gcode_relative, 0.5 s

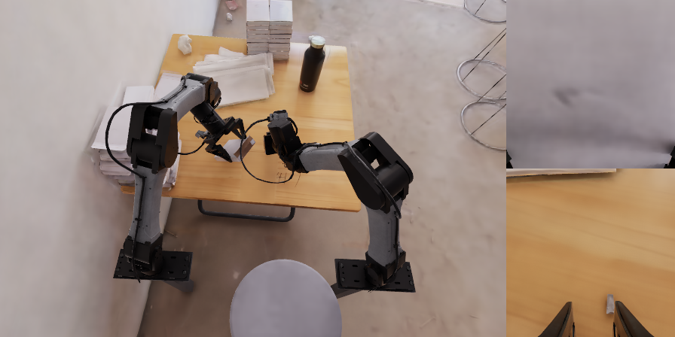R 438 -22 52, 78 22 -59, 26 -96 -1, 27. L 351 98 89, -37 -62 -69, 87 -50 -2, 86. Camera -143 26 867, 48 2 -88, 4 -100 0

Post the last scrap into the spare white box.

T1 G91 G1 X2.3 Y-0.1 Z-5.0 A0.2 B-0.1 C-0.2 S26.3
T2 G91 G1 X0.0 Y0.0 Z0.0 A0.0 B0.0 C0.0 S83.7
